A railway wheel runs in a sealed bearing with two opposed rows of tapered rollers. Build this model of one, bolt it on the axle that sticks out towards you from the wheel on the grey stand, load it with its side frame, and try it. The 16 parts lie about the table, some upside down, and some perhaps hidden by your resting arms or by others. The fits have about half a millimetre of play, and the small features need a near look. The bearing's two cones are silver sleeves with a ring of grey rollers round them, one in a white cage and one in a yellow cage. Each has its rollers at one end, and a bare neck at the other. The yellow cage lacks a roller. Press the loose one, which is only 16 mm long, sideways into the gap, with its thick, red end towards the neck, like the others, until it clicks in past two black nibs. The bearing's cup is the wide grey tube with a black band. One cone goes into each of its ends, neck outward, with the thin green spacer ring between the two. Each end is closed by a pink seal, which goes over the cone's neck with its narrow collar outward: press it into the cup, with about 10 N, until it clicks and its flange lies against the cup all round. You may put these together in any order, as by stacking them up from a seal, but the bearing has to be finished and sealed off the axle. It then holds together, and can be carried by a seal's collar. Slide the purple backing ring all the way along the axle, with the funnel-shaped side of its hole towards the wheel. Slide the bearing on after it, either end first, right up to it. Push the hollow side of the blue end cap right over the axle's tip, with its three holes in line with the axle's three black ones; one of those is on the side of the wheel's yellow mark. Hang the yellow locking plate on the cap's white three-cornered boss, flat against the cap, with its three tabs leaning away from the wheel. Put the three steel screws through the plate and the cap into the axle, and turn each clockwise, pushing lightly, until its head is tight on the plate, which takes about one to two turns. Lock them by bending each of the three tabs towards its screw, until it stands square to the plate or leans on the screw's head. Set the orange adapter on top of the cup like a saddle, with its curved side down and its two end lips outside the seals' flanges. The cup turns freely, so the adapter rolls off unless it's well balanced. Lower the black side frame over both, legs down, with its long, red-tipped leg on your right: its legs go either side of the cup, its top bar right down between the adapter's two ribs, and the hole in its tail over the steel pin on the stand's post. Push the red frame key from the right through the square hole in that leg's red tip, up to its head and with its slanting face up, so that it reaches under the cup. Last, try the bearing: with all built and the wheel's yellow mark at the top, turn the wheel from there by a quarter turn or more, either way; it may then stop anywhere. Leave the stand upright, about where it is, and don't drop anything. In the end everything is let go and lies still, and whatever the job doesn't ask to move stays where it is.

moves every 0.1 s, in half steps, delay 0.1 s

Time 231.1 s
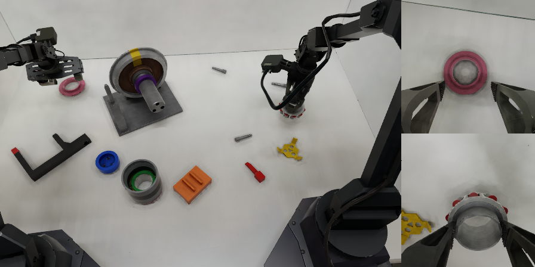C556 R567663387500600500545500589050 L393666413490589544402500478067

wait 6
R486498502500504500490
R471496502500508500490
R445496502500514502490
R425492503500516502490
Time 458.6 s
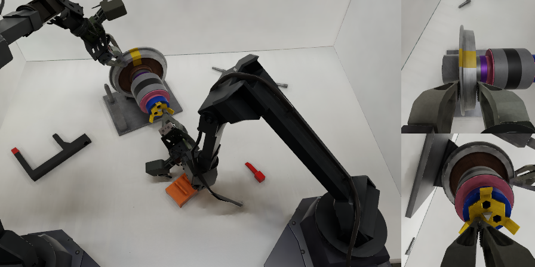C556 R476653370452500588468407483000 L447636402545587520456502590023

R500498510457498582500 L497502504
R500496510456500586500 L500504502
R502498510455500586500 L497502504
R502494512454500588500 L497502504
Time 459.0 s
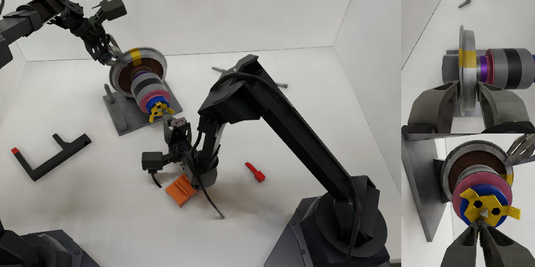C556 R476654370452500588516402509000 L447636402545587520456502590023

R502494510456500588500
R504494511456500588500 L497502504
R502494512472500554500
R504494515488502523500
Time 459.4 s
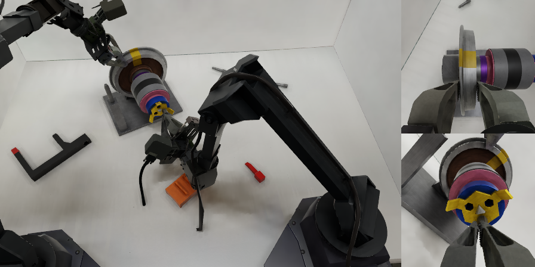C556 R475654369452500588562429534000 L447636402545587520456502590023

R504492515482502540500 L498502502
R504492515465502570500
R506494515457502584500 L497504504
R506492517456502586500 L498502502
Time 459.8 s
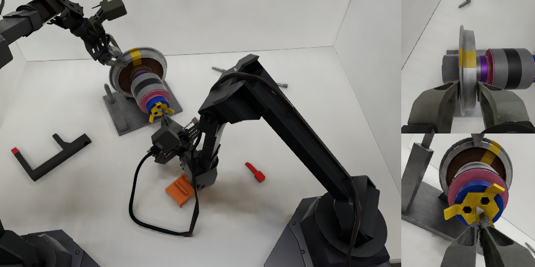C556 R475654370451500587582466546000 L447636402545587520456502590023

R510496512457502584500 L497504504
R510496512457502584500
R514496514457502584500 L497502504
R514496514457502584500 L497504504
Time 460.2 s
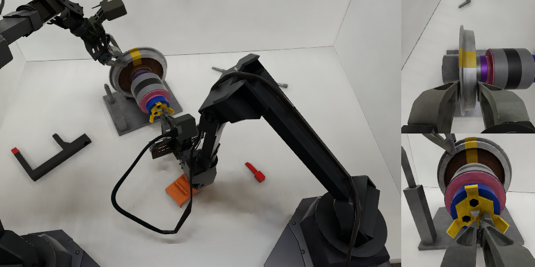C556 R474654370451499587585520548000 L447636402545587520456502590023

R516498515472504552500 L498504502
R518500513489506521500 L498504502
R516500515497506504500 L499504504
R518498515500506500500 L497502504
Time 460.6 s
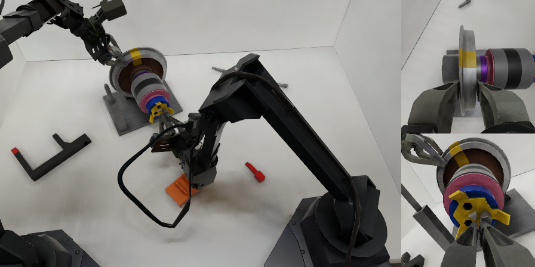C556 R473654369451499587574552543000 L447636402545587520456502590023

R518498515500506500500 L499504504
R518500515500506500500 L500502502
R516498513500506500500 L497504504
R514498512 L497504504
R514500512 L498504502
R514498512 L498502502
R514498512 L497504504
R514498512 L497502504
R514498512 L499504504
R514498512 L497504504
R514498512 L498504502
R514500512
R514498512 L499504504
R514500512 L499504504
R514498512 L497502504
R514498512
R514500512 L499504504
R514500512 L497504504
R514500512
R516498513 L498504502
R514498512 L497502504
R514498512 L500504502
R514500512 L497502504
R514500512 L498504502
R514500512 L499504504
R514498512 L497502504
R514498512 L497504504
R514500512 L498502502
R514498512 L497502504
R514498512 L497502504
R514498512 L500504502
R514500512 L498502502
R509500507 L497502504
R506502503 L497504504
R506500503 L499504504
R507500497 L497502504
R507500491 L497502504
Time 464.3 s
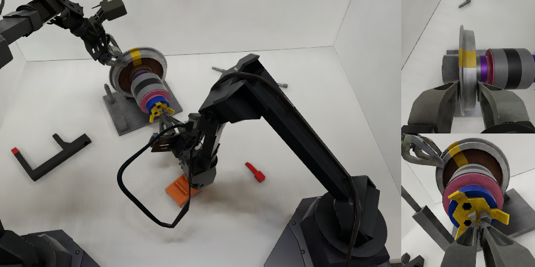C556 R474654369452499588575552542000 L447636402545587520456502590023

R508502485 L497504504
R508500489 L498504502
R505500491502500500519 L497502504
R503500490500500498519
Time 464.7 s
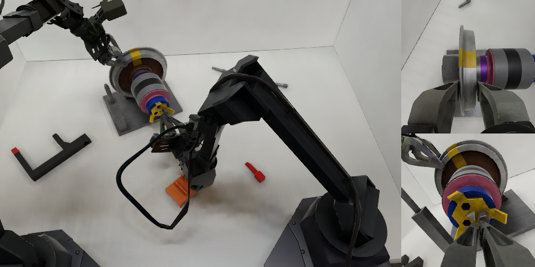C556 R474654369453499588575552541005 L447636402545587520456502590023

R503502492500500498514 L499504504
R499504492 L500502502
R487504480500494498500
R483504477500492498500 L497504504
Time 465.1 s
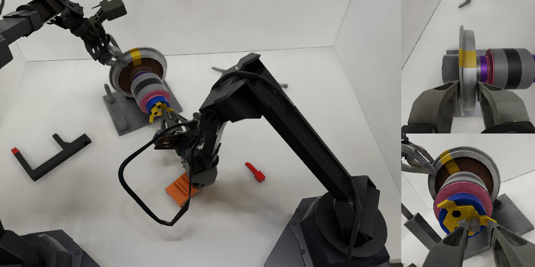C556 R477653371456498590576552538019 L447636402545587520456502590023

R485504479500494498500 L497504504
R492506487 L498502502
R497504493
R500504498 L500504502
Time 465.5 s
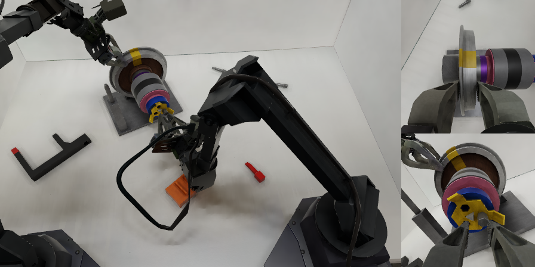C556 R475653369454498589575552540019 L447636402545587520456502590023

L497502504
L497502504
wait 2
R500504498 L497502504
R500504498
hold
L498504502
L497502504
L498504502
L498502502
R506500499 L497504504
R510500498 L499504504
R514498498 L498502502
R514496498498498502500 L498504502
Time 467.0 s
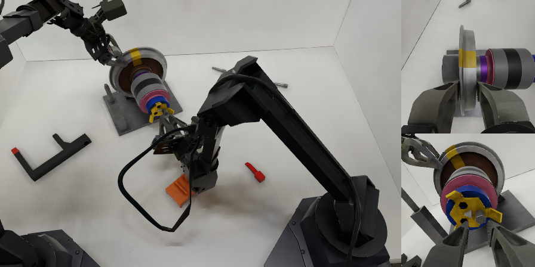C556 R476654368454499589576551540019 L447636402545587520456502590023

R512496502520500461500 L497502504
R505492505542502421500 L497502504
R503490507554504401500 L497502504
R503488507556504397500
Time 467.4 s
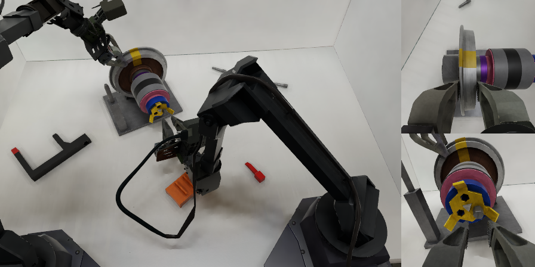C556 R477655367452500588587515547019 L447636402545587520456502590023

R503490507556504395500
R503488509556504395500 L497504504
R501488508556504397500 L498502502
R501488508556504397500 L499504504
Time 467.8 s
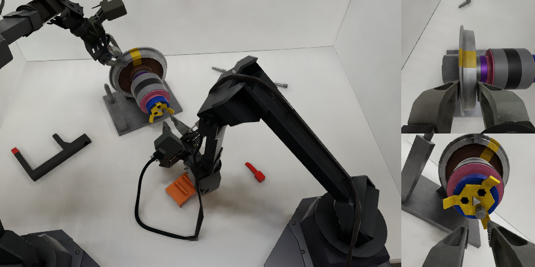C556 R478655367452501588569438538019 L447636402545587520456502590023

R501486506556504399500 L497502504
R499486506558504400500 L500504502
R497486506535502441500 L497504504
R497488504513502482500 L497502504
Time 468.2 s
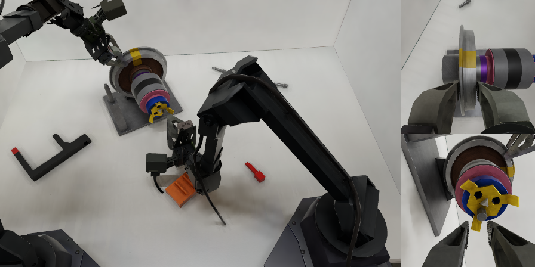C556 R478655367453501588512401508019 L447636402545587520456502590023

R497488504 L497502504
R497490504 L497504504
R495488503 L497504504
R495488503 L498502502
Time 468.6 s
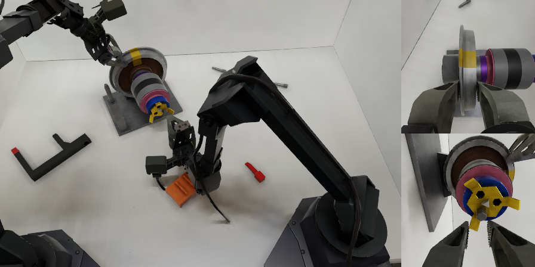C556 R479654367453501588506400504019 L447636402545587520456502590023

R495490503 L497502504
R495490503 L497504504
R493490503 L497502504
R497492504 L498502502
R498496502 L497502504
L497502504
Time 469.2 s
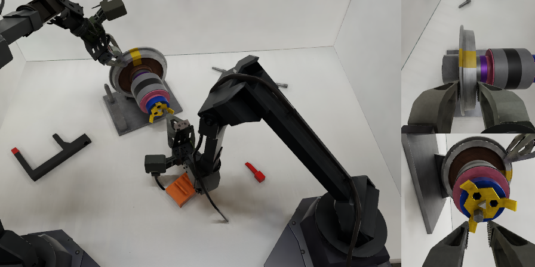C556 R478653368453500588508400504019 L447636402545587520456502590023

L497504504
L499502504
L498502502
R500500502497500504500 L498502502
R500502500495498507500 L499504504
R498502502491498517500 L497502504
R499502504486498524500 L498502502
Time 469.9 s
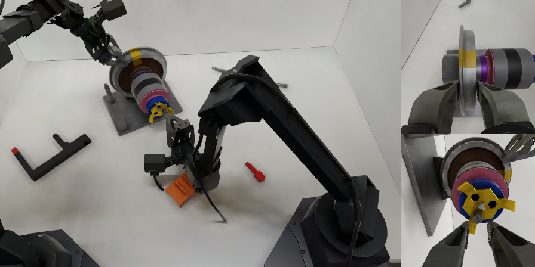C556 R478653368452500588514401507019 L447636402545587520456502590023

R497502510488500523500
R494502513491500517500 L497504504
R495502517495500509500 L497502504
R497504518 L497502504
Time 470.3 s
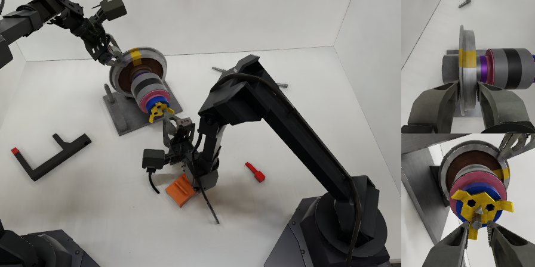C556 R476653368452499588525404512019 L447636402545587520456502590023

R500504516 L497504504
R498504512 L499504504
R498504510 L497502504
R501504508 L497502504
